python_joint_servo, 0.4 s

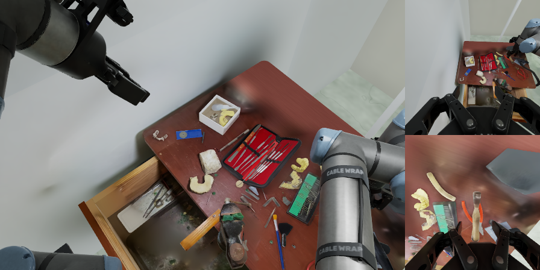R joints -60 -143 -53 -86 93 14, 719 -31 41, -20 -6 -98, 26 -97 0, 78. L joints -44 -53 -110 -85 71 41, 372 368 437, 48 2 -88, 2 -100 -1, 88. Camera 222 0 851, 35 41 -84, 76 -66 0
right.servo_j([-1.051, -2.501, -0.924, -1.495, 1.628, 0.247])
right.gripper.move(0.078)
left.servo_j([-0.772, -0.923, -1.923, -1.485, 1.238, 0.711])
left.gripper.move(0.088)

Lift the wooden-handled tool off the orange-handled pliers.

right.servo_j([-1.047, -2.493, -0.968, -1.458, 1.629, 0.263])
right.gripper.move(0.036)
